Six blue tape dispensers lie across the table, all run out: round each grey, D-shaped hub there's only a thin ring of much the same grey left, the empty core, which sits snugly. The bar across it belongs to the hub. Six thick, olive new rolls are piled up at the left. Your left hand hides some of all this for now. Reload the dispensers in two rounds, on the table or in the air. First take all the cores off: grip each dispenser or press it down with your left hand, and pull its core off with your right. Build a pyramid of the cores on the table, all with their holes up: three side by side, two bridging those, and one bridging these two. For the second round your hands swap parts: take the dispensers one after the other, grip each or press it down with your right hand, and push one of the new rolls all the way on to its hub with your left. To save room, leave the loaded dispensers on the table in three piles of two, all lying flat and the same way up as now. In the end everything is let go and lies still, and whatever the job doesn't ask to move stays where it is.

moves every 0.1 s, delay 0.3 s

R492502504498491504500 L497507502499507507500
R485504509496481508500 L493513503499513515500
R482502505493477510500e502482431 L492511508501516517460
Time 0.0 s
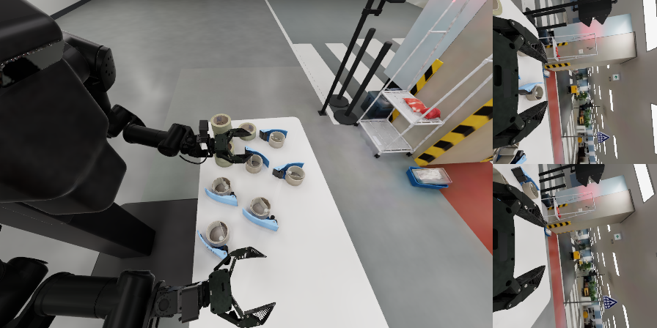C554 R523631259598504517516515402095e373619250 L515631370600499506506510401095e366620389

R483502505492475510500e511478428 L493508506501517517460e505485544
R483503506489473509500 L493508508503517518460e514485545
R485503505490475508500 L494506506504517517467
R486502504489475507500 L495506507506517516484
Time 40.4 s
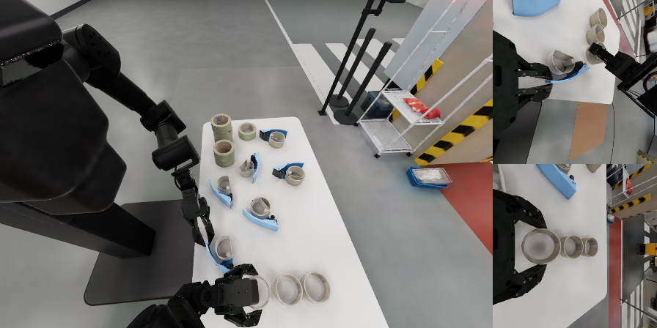C554 R514673251565576505508500400082e422578194 L466676285523571434406500467011e409620396

L492476521
L490471524
L506474534499491500540
L522479542499481499540
L535490545500474500540
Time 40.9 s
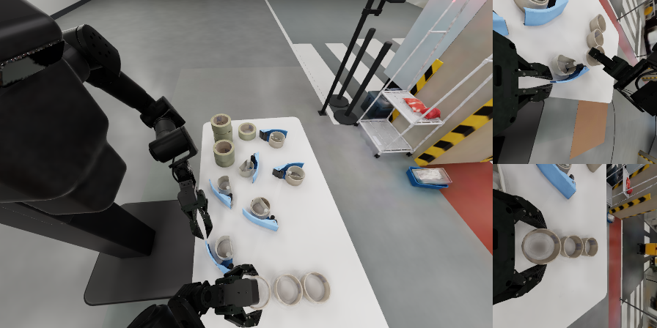C554 R514673251565576505508500400082e422578194 L464669292523572435406500467011e406619400

L540497542499472501526
L543500540499471501515
L543503541500471501507
L543503540500471500500
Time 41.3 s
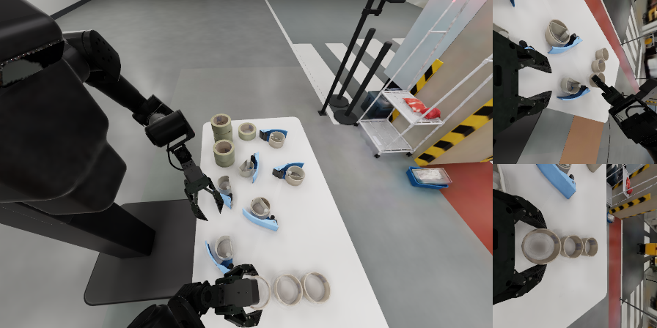C554 R514673251565576505508500400082e422578194 L474663308541572443418501442053e397620401

L542503541499471500500
L541504541499471501500e501506463
L542504542500471501500e510504464
L544503541500472501500
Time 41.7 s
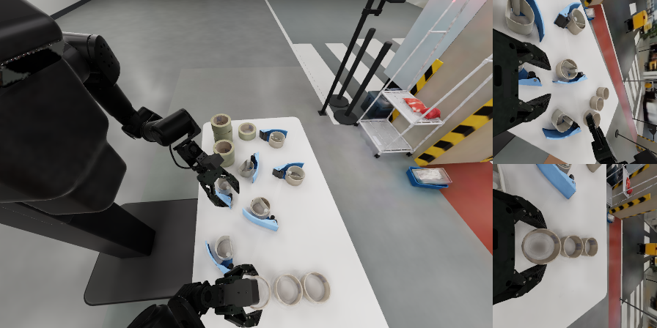C554 R514673251565576505508500400082e422578194 L493663324561571464449501414064e391624388

L544502539499472500500
L543502540499471500500
L542503541499472501500
L538502536500477500500
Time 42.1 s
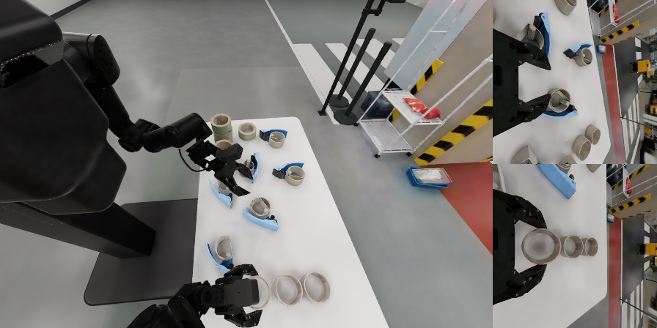C554 R514673251565576505508500400082e422578194 L510664341570571492487501401064e394625373

L534502530500482500500
L525503521500490501500
L520501517500496500500
L510500510e511496515
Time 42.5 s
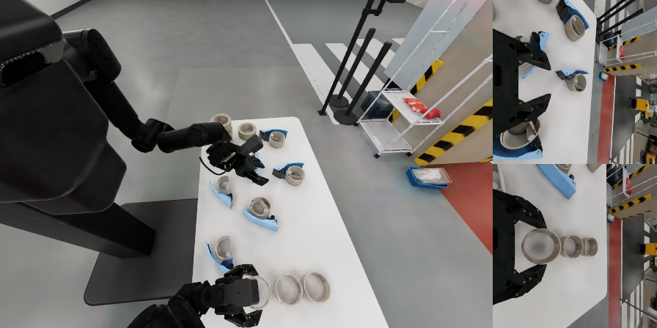C554 R514673251565576505508500400082e422578194 L526664356568571517524500403064e407624372

L503500505e505498514
hold
hold
hold
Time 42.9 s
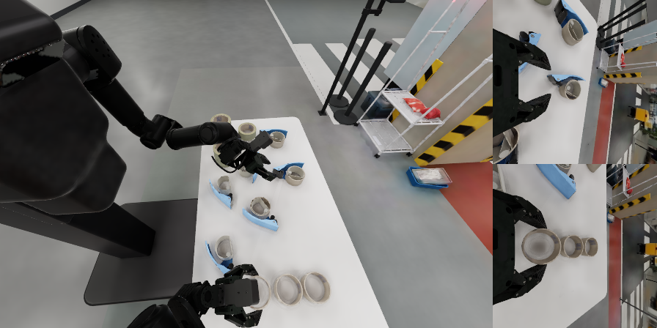C554 R514673251565576505508500400082e422578194 L532665361567571521530500405064e413622375

hold
R504507500 L509510505500499501500
R508514500 L519520509
R507515501 L521524510
R506511501 L519523509e520491516
